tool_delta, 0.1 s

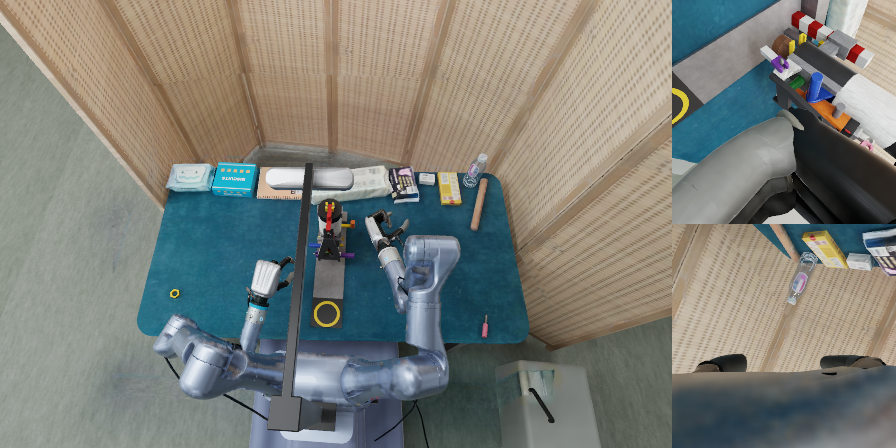R 194 1023 550, 76 26 60, -65 40 64, 58, tips -12 92 131, -22 137 148, -29 85 92, -45 83 82, -60 78 70. L -136 1105 413, 71 52 47, 6 -71 70, 29, tips -2 93 115, 16 118 144, 19 65 66, 34 65 59, 50 71 53. Camera 1322, 0 89 46, 100 0 0

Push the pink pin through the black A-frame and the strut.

R506492507509514510492t500501499i500499500l500500500 L500500500500500500505t500500500i500500500m500500500l500500500
